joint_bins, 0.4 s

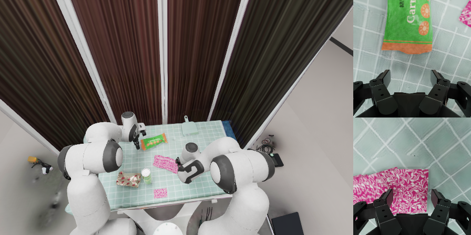R joints -10 21 25 -147 -23 168 23, 425 -83 24, 4 8 -100, -54 -84 -9, 65. L joints 11 27 -10 -118 7 144 17, 585 265 68, -2 -1 -100, -90 -43 3, 68. Camera -50 -20 1161, 64 0 -77, 2 -100 2

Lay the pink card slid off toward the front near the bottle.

133 132 122 130 124 131 131 195 128 128 128 128 128 128 128 205
